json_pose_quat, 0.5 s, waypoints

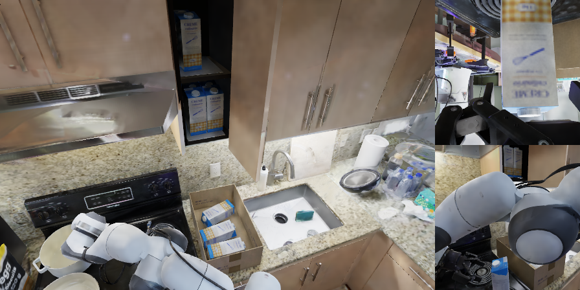R 401 356 175, -34 -80 -49, 92 -38 -1, 86. Camera -253 157 1198, 81 -15 -57, -18 -98 -1
{"arm": {"position": [0.401, 0.356, 0.175], "rotation": [0.278, 0.717, 0.481, -0.422], "gripper": 0.086}}

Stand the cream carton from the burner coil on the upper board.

{"arm": {"position": [0.385, 0.299, 0.139], "rotation": [0.353, 0.644, 0.451, -0.507]}}
